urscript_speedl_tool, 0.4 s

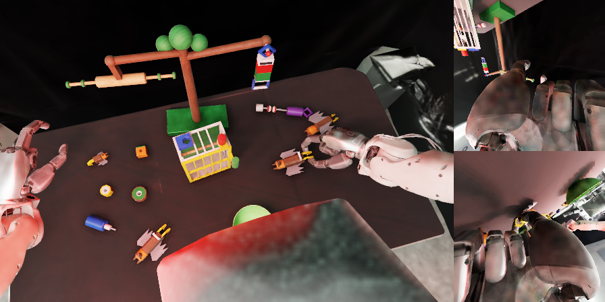R 237 769 283, -60 78 -15, 22 -2 -98, 14, tips -40 -86 193, -38 -107 195, -23 -78 100, -3 -80 92, 15 -86 82. L -395 585 259, 32 48 82, -49 -66 57, 46, tips -47 75 197, -46 131 198, -19 78 98, 0 79 93, 19 85 82. Camera 806, 0 93 36, 100 0 0

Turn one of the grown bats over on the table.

speedl(in_tool([0.027, -0.019, 0.019, -0.09, 0.24, -0.15]), a=5) # right
rq_move(230) # right
set_thumb([0.001, -0.003, -0.002]) # right
set_index([0.003, 0.010, -0.005]) # right
set_middle([0.000, 0.000, 0.000]) # right
set_ring([0.000, 0.000, 0.000]) # right
set_little([0.000, 0.000, 0.000]) # right
speedl(in_tool([0.000, 0.000, 0.000, 0.00, 0.00, 0.00]), a=5) # left
rq_move(135) # left
set_thumb([0.000, 0.000, 0.000]) # left
set_index([0.000, 0.000, 0.000]) # left
set_middle([0.000, 0.000, 0.000]) # left
set_ring([0.000, 0.000, 0.000]) # left
set_little([0.000, 0.000, 0.000]) # left
